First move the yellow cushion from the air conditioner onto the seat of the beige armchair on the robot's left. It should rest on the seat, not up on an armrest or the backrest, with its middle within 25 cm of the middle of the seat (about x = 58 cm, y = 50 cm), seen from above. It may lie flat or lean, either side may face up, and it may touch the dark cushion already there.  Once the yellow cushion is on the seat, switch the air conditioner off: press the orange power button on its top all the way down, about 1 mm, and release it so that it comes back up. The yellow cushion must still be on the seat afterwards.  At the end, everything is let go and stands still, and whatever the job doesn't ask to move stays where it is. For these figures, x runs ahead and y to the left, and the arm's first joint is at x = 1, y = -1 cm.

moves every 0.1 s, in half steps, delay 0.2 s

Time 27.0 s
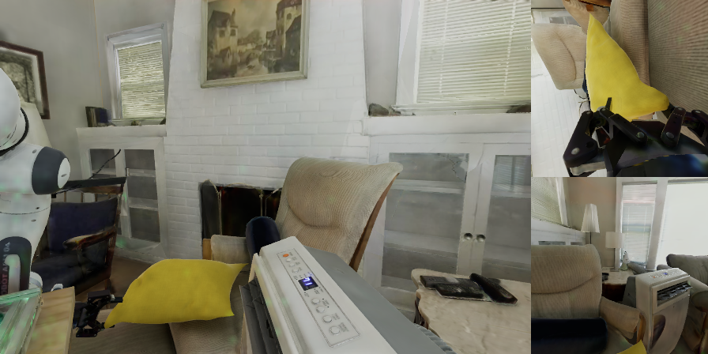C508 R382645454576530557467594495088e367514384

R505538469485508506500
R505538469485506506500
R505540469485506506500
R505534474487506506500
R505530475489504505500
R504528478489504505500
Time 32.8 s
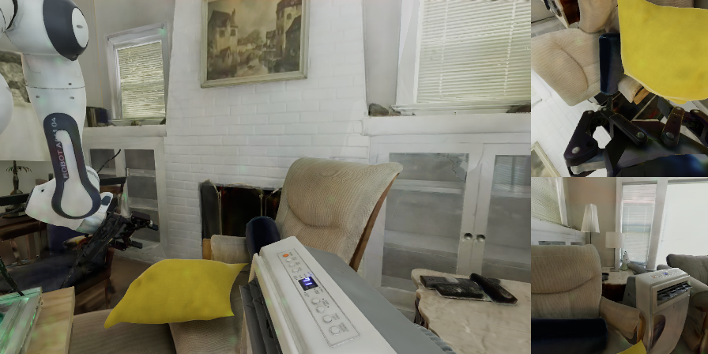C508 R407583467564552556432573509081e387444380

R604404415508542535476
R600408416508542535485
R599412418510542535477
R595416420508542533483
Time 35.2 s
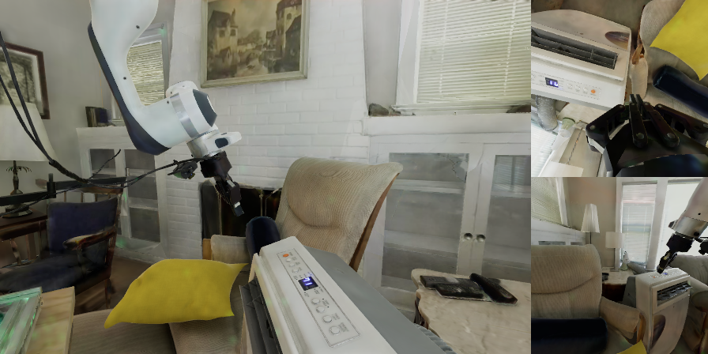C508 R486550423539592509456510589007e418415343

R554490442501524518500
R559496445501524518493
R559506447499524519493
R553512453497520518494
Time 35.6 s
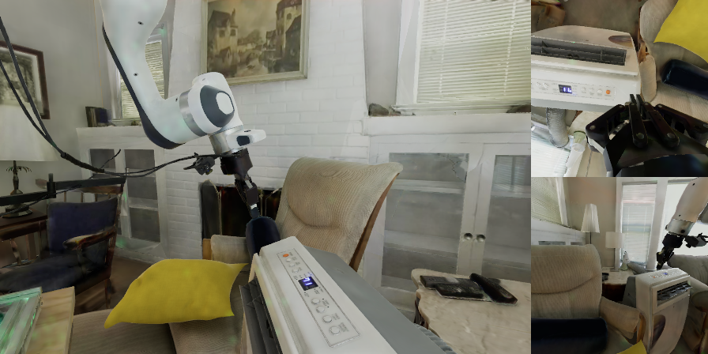C508 R497548415531595508469503595007e421415341

R547528461496514514500
R535540471495508512500
R527546477495504510500
R513538488494502508500
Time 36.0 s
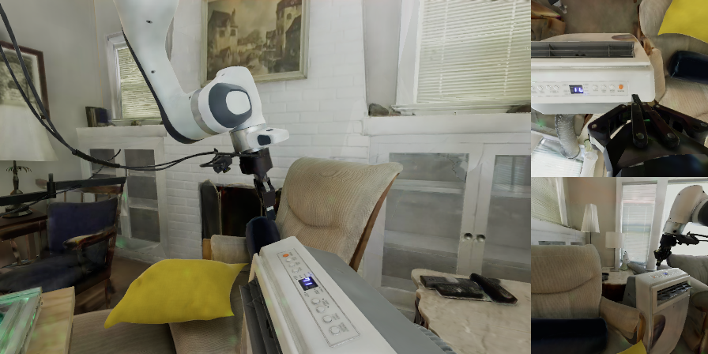C508 R507549408526596507479499598001e424416340

R508534493495500506500
R507530496
R505528494
R507526494
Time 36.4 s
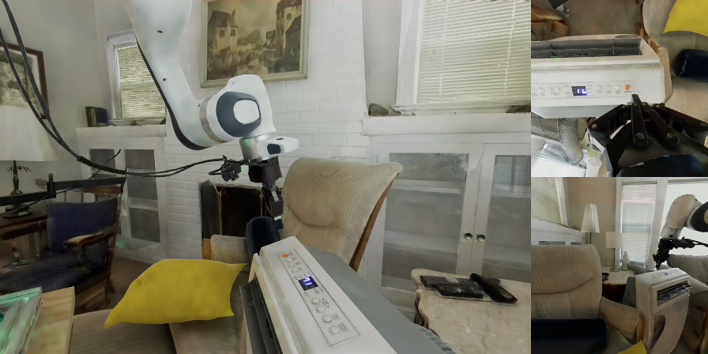C508 R511553405523597505481499598001e428418343

R505526494
R505524494
R503524497
R501522498
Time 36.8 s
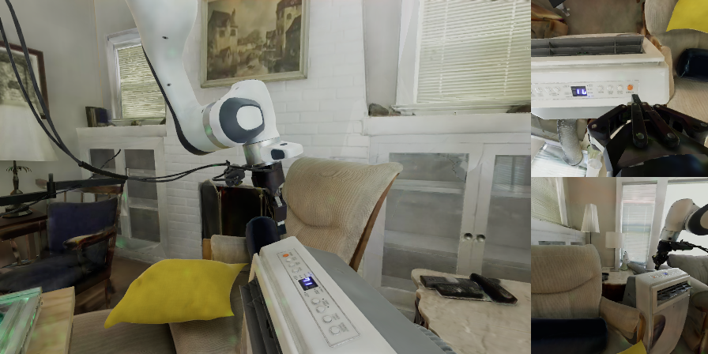C508 R513556404523597505481500598001e430420344

R498518499
R496514499
R494510500
R492508500
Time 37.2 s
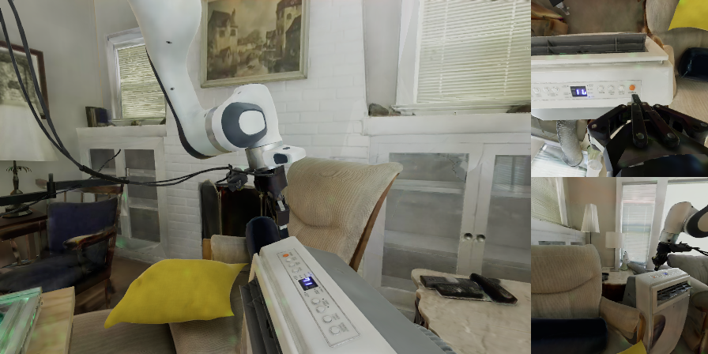C508 R514558404523597505481500598001e431421345

R492508500
R492508500
R492508500
R492508500
R492508500
R494506500
R496504499
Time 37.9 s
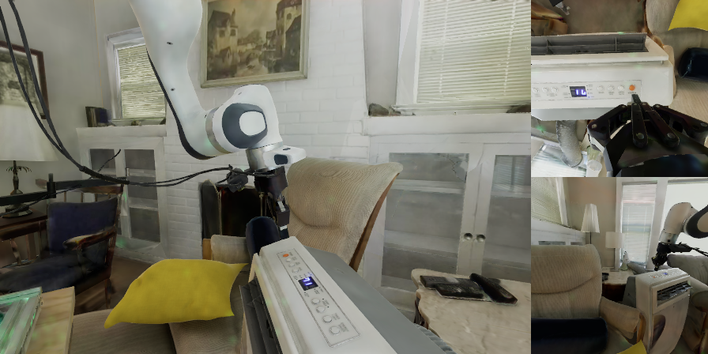C508 R514559404523597505481500598001e432421345

R498502499
R497500497
R497500497
R497500497
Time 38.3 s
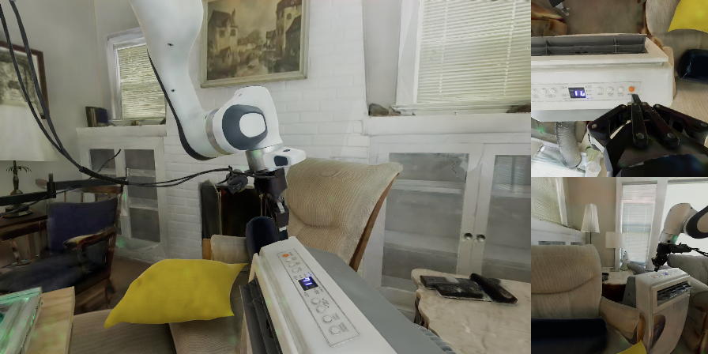C508 R514559404523597505481500598001e432421345

R497500497
R497500497
R497500497
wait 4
R502516501
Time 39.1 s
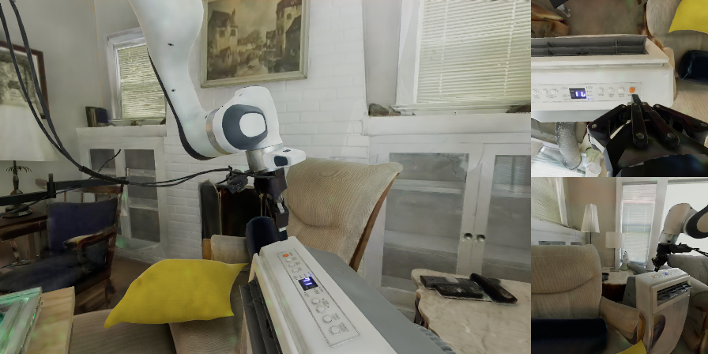C508 R514560404522597504481500598001e432421346

R505532503
R505532503
R510538505
R513538509
R514536511
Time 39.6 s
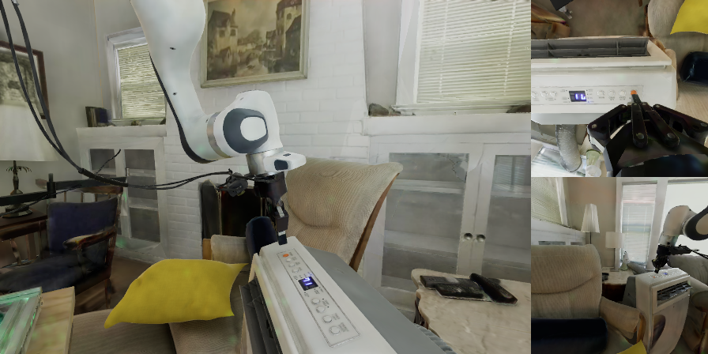C508 R513562403521598503481501598001e434422347

R511528509
R511522509
R511520509
R511518509
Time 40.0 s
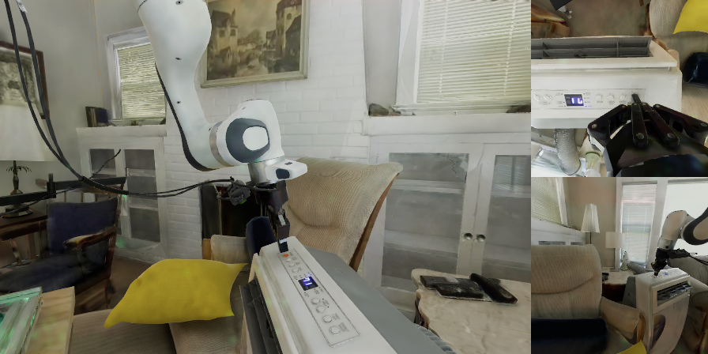C508 R514567403521598502480502598001e436425349

R509520510
R509520508
R509522508
R509516508
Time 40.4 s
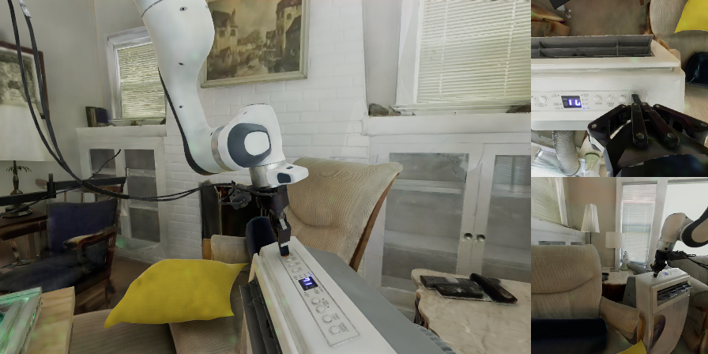C508 R515569404521598502480502598001e437426350

R509514508
R509514508
R509514508
R509514508
R509514508
R506514507
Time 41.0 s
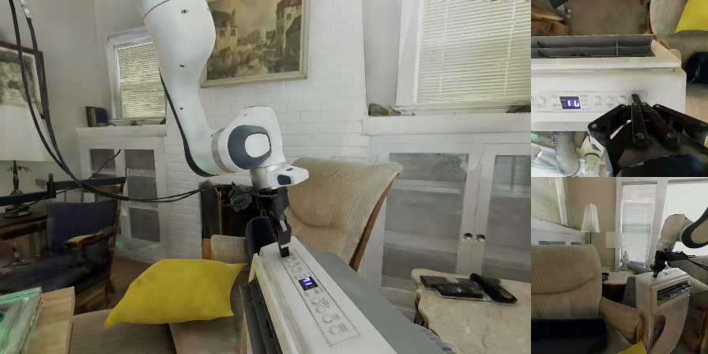C508 R515570404521598503480501598001e438427351

R506514505
R503514503
R503516503
R503516503
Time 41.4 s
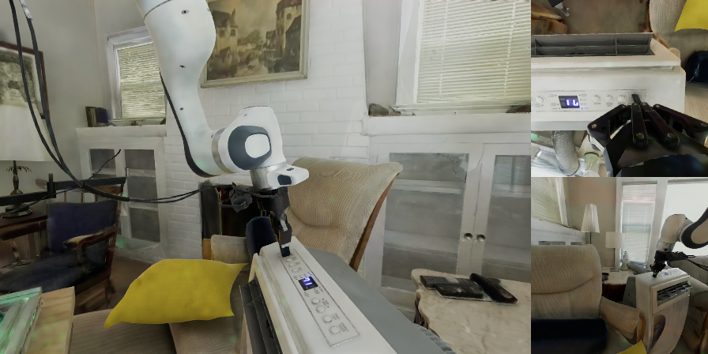C508 R515570404521598503480501598001e438427351

R503516503
R503514503
R499492502
R494470502
R490448501502500499515
R485426498502500499515
R477406492500500500540
R469394486498500501540
R461390480498500501540
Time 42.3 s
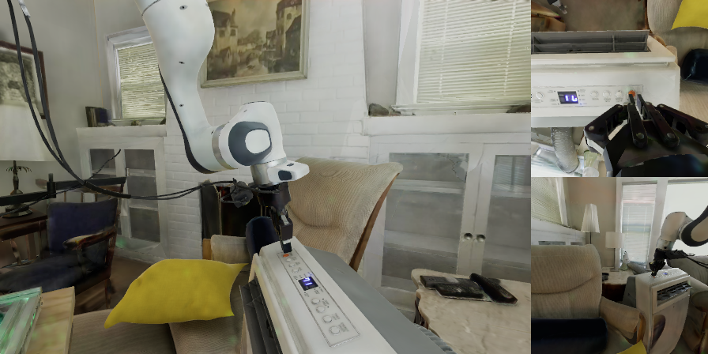C508 R516566406522597505480500598014e436425349

R455392476498500501540
R457422473497500503540
R461450474497500503540
R466474477496500501540
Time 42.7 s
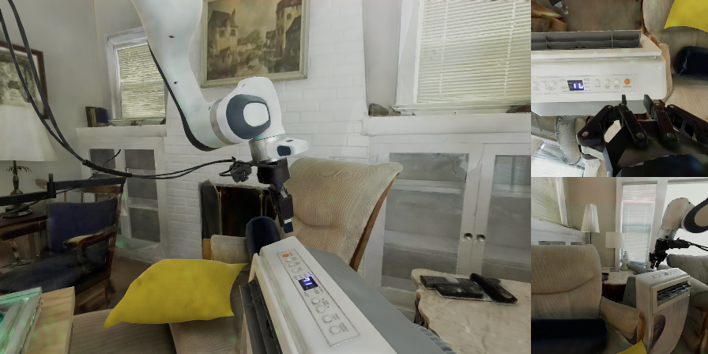C508 R515552407523597505481499598043e431420344

R471486479496498501531
R473490481496498501522
R476488482498498501514
R476486484498498501505
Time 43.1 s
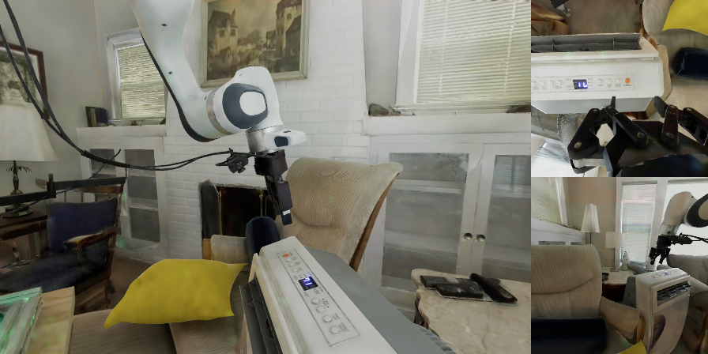C508 R514549406522597505481499598079e428418341

R476486484
R476486484
R478486483
R478486483
R479486485
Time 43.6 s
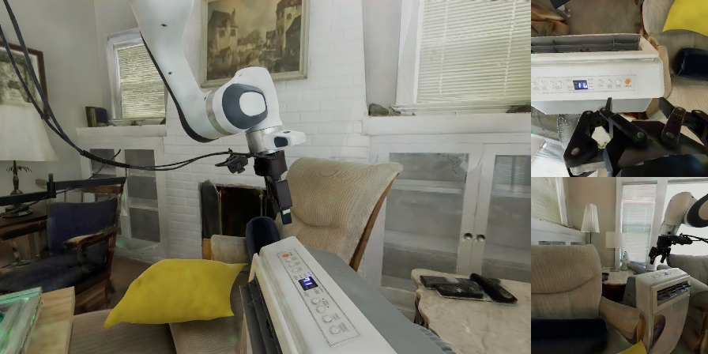C508 R513549405522597505481499598088e428418341

R482486489
R484488488
R485488490
R485488490
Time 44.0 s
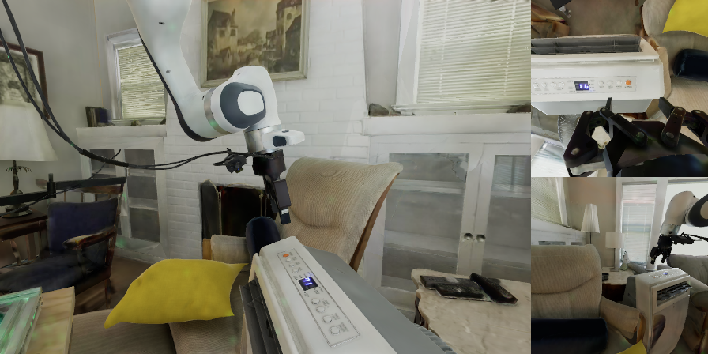C508 R513549405522597505481499598088e428417340

R485488490
R485488490
R485488490
R486490489
R491492490
R498496492
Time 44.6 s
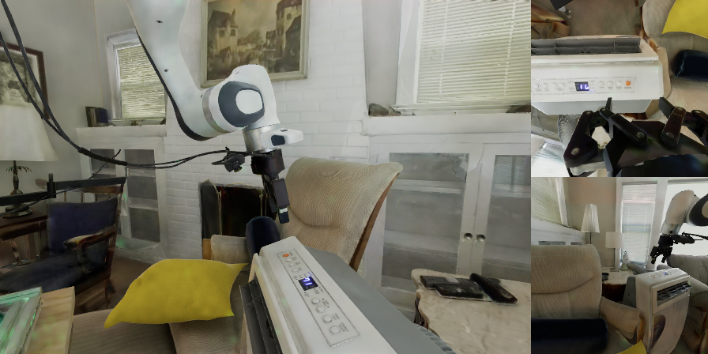C508 R512548405522597505480499598088e427417340

R502498493
R503500495
R503502495
R503502495
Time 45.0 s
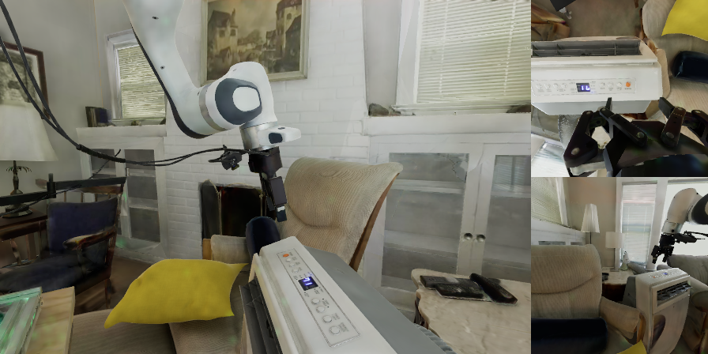C508 R510548404522597505480499598088e426416338

R505500494
R505500496
R505500496
R505500496
R505500496
R505500496
R505500496
R505500496
R504500499
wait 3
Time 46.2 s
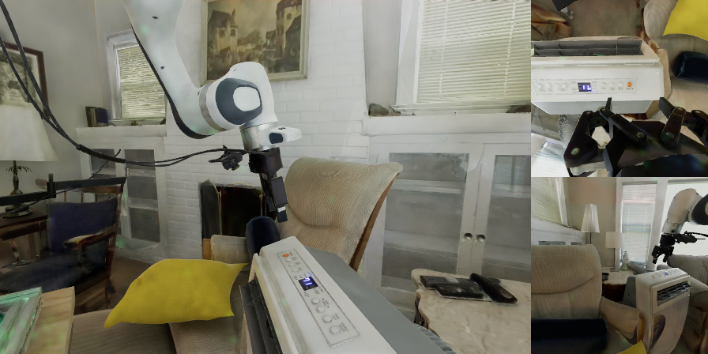C508 R511548403522597505480500598088e426416338

hold
hold
hold
hold
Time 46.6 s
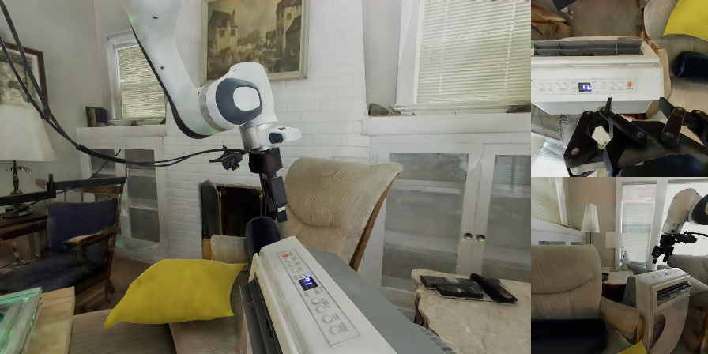C508 R511548403522597504480500598088e426416338

done
